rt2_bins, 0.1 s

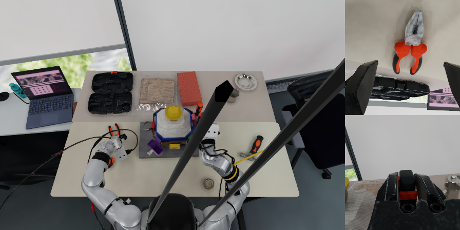R 386 -136 291, 100 2 2, 2 -100 -7, 18. L 377 274 53, 45 21 -87, -43 90 -1, 68. Camera -2 0 981, 49 -1 -87, -1 -100 0

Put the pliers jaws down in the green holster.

0 128 128 126 128 128 128 255 128 128 128 128 128 128 41
